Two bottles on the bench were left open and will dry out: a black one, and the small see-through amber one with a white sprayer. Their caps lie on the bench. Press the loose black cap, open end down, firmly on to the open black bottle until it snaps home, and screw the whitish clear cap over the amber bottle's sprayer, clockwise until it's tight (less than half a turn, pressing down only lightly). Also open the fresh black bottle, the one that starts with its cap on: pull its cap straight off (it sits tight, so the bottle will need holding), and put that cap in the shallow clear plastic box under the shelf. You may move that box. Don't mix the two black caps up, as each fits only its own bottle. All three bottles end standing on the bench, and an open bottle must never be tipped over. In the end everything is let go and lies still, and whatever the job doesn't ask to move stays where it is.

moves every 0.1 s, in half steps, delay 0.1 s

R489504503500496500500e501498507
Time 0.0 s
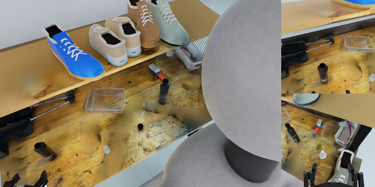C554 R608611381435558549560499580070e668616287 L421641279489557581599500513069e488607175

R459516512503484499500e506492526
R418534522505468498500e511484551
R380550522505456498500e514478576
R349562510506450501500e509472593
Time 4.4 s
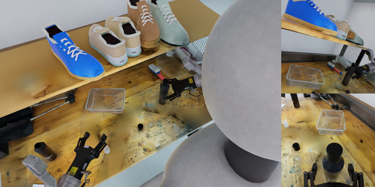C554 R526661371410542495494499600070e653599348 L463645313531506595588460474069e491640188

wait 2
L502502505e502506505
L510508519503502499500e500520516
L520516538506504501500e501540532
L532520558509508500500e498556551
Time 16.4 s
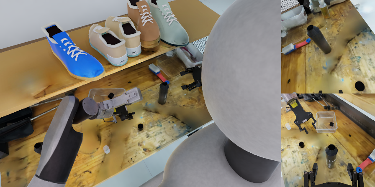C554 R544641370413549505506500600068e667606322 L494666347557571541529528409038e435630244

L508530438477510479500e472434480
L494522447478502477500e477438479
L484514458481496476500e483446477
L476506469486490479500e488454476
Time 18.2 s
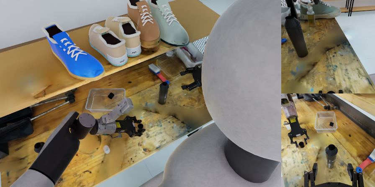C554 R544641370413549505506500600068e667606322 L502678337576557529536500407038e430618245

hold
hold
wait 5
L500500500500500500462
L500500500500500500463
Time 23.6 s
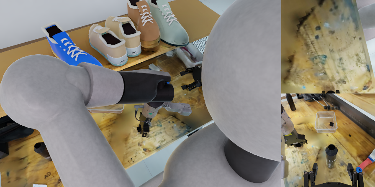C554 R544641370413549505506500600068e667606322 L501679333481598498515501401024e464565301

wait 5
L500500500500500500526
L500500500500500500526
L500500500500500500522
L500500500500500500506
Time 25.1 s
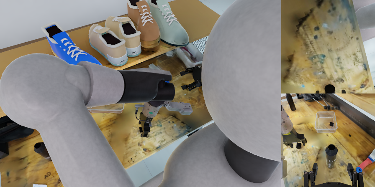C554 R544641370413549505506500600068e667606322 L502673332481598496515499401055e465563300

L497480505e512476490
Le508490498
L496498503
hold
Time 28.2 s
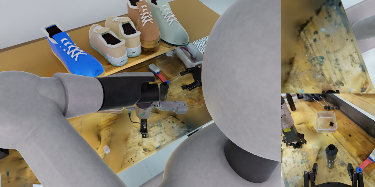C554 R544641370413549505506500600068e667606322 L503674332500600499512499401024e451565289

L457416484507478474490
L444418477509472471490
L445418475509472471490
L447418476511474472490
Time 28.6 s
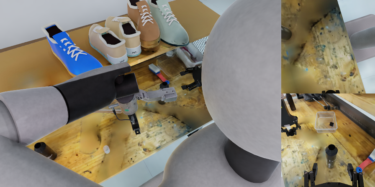C554 R544641370413549505506500600068e667606322 L493656327521598506530499405024e440562265

L446418478512474473490
L468450488508484484490
L489482499505494496490e487518468
Le494512494
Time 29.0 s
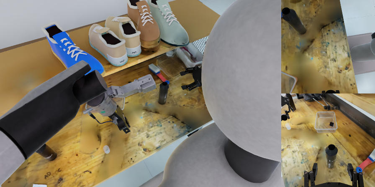C554 R544641370413549505506500600068e667606322 L488648325529595513539500408024e435564249

hold
hold
hold
L501498503500498496490e497506494
L504496509504496484490e490520485
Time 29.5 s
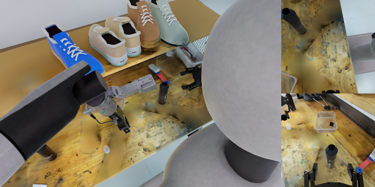C554 R544641370413549505506500600068e667606322 L488648325532594513539499408024e433567247

L508490520509494471490e483536473
L503484529513488459490e480552462
L492478536516482449490e479564450
L471472541521476443490e482574436
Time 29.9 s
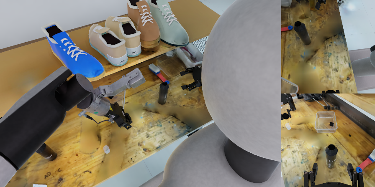C554 R544641370413549505506500600068e667606322 L489643331558577526546496411024e430577239

L443468542527468442490e490580425
L412470537531462442490e501580412
L379474524535454446490e514576406
L347484502536448454490e527570399
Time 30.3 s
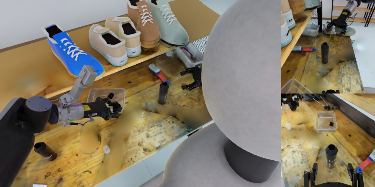C554 R544641370413549505506500600068e667606322 L470636338570540559566495425024e432591222

L324496477536442462490e538560398
L315508447533438472490e549546399
L316520420528438481490e556532408
L328522402526442489490e557524419
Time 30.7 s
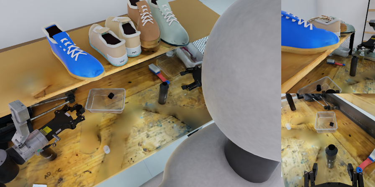C554 R544641370413549505506500600068e667606322 L439635330548512587588495453024e439599206

L351520393520448497490e555514432
L383522397513456500490e550506445
L415514416508468502490e537500461
L450512446504480502490e524498476
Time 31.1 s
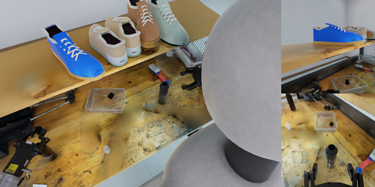C554 R544641370413549505506500600068e667606322 L413638309518500598598499482024e448602195

L479504475502492501490e510498490
L493502492
hold
hold
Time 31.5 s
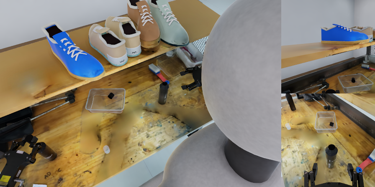C554 R544641370413549505506500600068e667606322 L412639307516500599599499484024e450602193

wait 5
L500508500
L502516501
L504520502
L502520501498500499490
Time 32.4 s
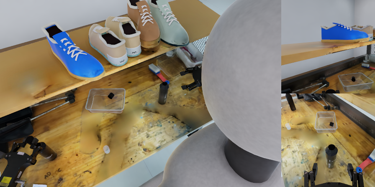C554 R544641370413549505506500600068e667606322 L412641307515500599599499485024e449601194

L500520500
L502520501499500497490e483482516
L502518501e482480517
L504522502
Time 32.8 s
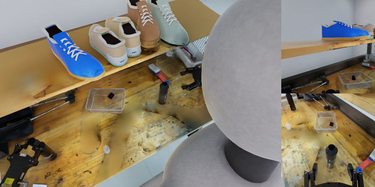C554 R544641370413549505506500600068e667606322 L412645307515500599599498485024e447600196

L502520501
L502518501
L500518500
L500522500
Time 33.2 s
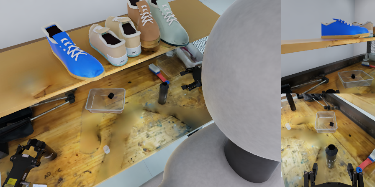C554 R544641370413549505506500600068e667606322 L412646307515499599599499485024e445599198

L503528499
L504532497494500499490e483488518
L502536496492500498490e485486519
L501540494490500497490
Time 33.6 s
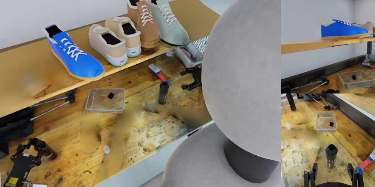C554 R544641370413549505506500600068e667606322 L412648308515498599599500485024e442598200

L503536495493500496490
L502542492493500496490
L500500500500500500490
L500500500500500500490
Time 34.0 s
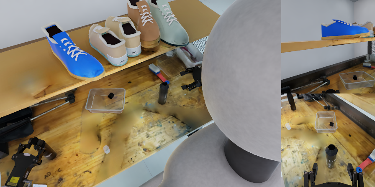C554 R544641370413549505506500600068e667606322 L411648309515496599599500485024e441597202

L501502498
hold
L502488501
L502472501
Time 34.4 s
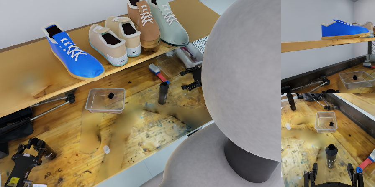C554 R544641370413549505506500600068e667606322 L412647308515497599599500485024e442597201

L499472502
L499484502
L501496503
L501496503
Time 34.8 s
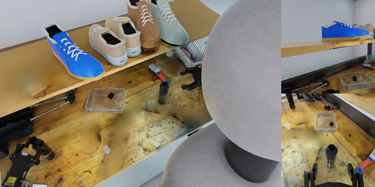C554 R544641370413549505506500600068e667606322 L412644308515496599599500485024e443597200

L501496503
L501496503
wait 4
L500506500
L500510500
L498514499
L498516499
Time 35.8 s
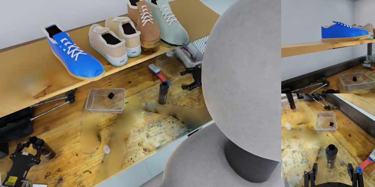C554 R544641370413549505506500600068e667606322 L411646309515496599599500485024e442597201

L500518500
L501518498
L501514498498500499520
L501508498498500499520
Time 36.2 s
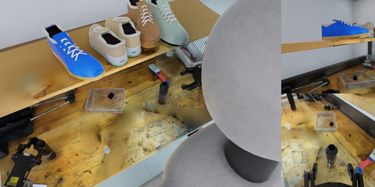C554 R544641370413549505506500600068e667606322 L411648309515496599599500485032e441597202

L501504498500500500517
L501504498
L501506498
L499506497
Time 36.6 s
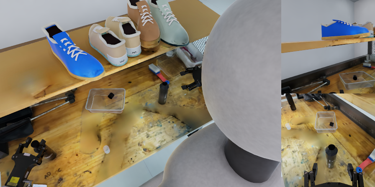C554 R544641370413549505506500600068e667606322 L411648309515496599599500485042e442597201

hold
L495472468500500500507
L492440434500500500507
L508436443488506505500
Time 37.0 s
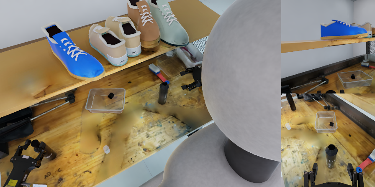C554 R544641370413549505506500600068e667606322 L411643302516497599599499484048e445596198

L536452471476516507500e550470454
L550456483473522508500e539464469
L553464481470522509500
L529474488484512505500
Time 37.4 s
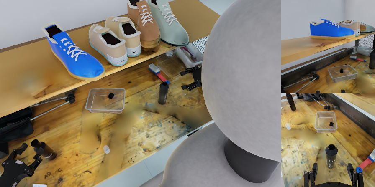C554 R544641370413549505506500600068e667606322 L421635297530518594595500470049e454592189

L506486497
hold
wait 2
L508504506498502499500e496502503
L532514524495512497500e485508510
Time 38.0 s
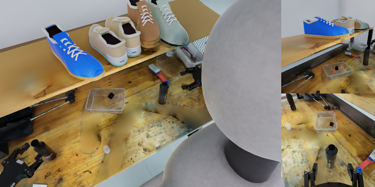C554 R544641370413549505506500600068e667606322 L421634297531520593595500469049e455592189

L568526547489524494500e470516522
L601536565485536494500e455524537
L629542573480546496500e443528551
L652544572475556500500e434526569
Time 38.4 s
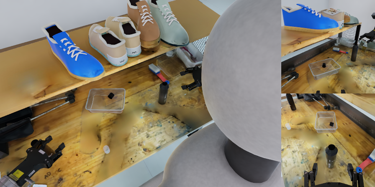C554 R544641370413549505506500600068e667606322 L440643308552529581585491449049e447594196

L666544559469562506500e430520585
L667546539466564516500e432510598
L656548517466566530500e437496609
L636552495464566542500e446484618
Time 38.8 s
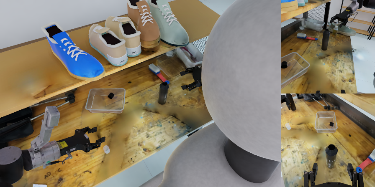C554 R544641370413549505506500600068e667606322 L475656315574558535554480418049e434595217

L604550483469562554500e456466626
L565544476475556564500e470448624
L528538472481548569500e486436620
L496530478486542574500e501428614
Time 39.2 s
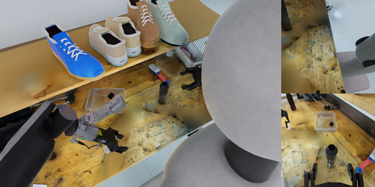C554 R544641370413549505506500600068e667606322 L485666310544590498530482406049e429586241

L471516487492536575500e513424607
L459504496498532572500e525424593
L451492503504528565500e531426578
L452484509507522556500e535434562
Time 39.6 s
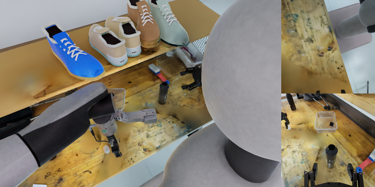C554 R544641370413549505506500600068e667606322 L476667309495600492517493402049e432573258

L458480511508516545500e533444545
L468480510507512533500e526458532
L480486508505508521500e517474518
L492494502502504510500e509488509
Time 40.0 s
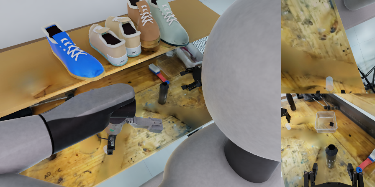C554 R544641370413549505506500600068e667606322 L470664311475597497511500401049e436566264

hold
hold
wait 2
L490528502e493518505
L475586500e481554515
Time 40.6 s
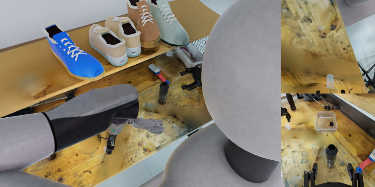C554 R544641370413549505506500600068e667606322 L469665312473596499510501400049e436567266

L474604489e478566516
L489562483495496497500e487538507
L498518492
hold
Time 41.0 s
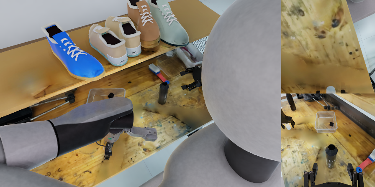C554 R544641370413549505506500600068e667606322 L466678310474596497511500401049e434574268

hold
hold
L500502500501500498460
L500502500500500500460
L500500500500500500463
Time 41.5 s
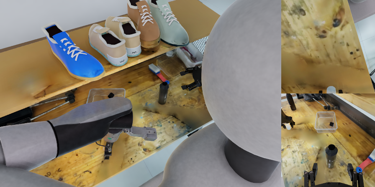C554 R544641370413549505506500600068e667606322 L466679310474597497511500401022e434574268

L500500500500500500480
L500500500500500500480
L500500500500500500480
L500466500
L500432500
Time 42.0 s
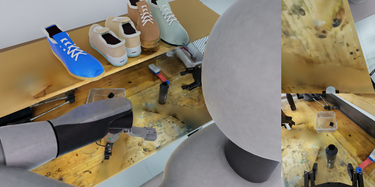C554 R544641370413549505506500600068e667606322 L466675309474597496511499401022e434573265

L520432518506498485490
L541450529507494470490
L546458533508490464490e491498457
L544460532508490464490e493498462
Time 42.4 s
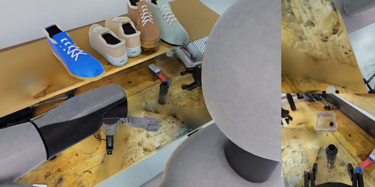C554 R544641370413549505506500600068e667606322 L475665314496600498515499401022e433570259

L520474522506494480490
L503490511503496495490
L501498503
L498498504
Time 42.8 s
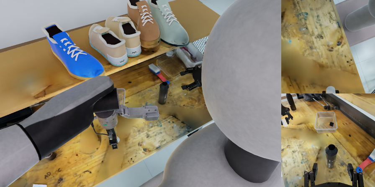C554 R544641370413549505506500600068e667606322 L477663315502600500517500402022e432571256

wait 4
L514506508502502492490e497508501
L549520524504502471490e490530506
L586534546508496447490e483556511
L606534565512488431490e482574513
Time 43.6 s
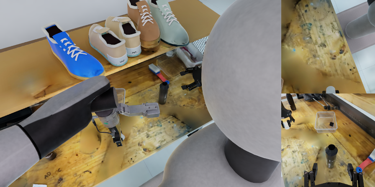C554 R544641370413549505506500600068e667606322 L490666324529596506518501402022e430578257

L600522576515480429490e482578508
L572510573514474440490e487568502
L537504549507480461490e494546499
L513506518502492483490e498522499
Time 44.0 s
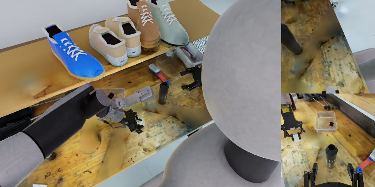C554 R544641370413549505506500600068e667606322 L502668336558579519531500405022e428587258

L503504504
hold
hold
hold
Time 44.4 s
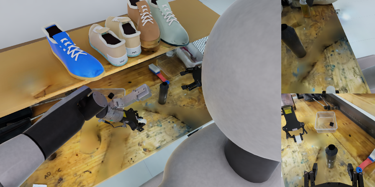C554 R544641370413549505506500600068e667606322 L503668336559578520532500405022e428590259

hold
L500522500e501504507
L499560502e502514522
L499572497e503518524
L501542494e501512514
L502512496
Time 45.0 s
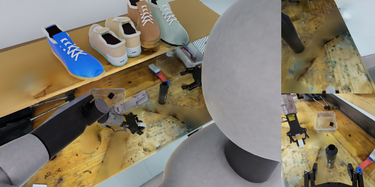C554 R544641370413549505506500600068e667606322 L502678336560578520532500405022e428591261

hold
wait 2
L502500501500500500528
L502500501500500500528
L502500501500500500524
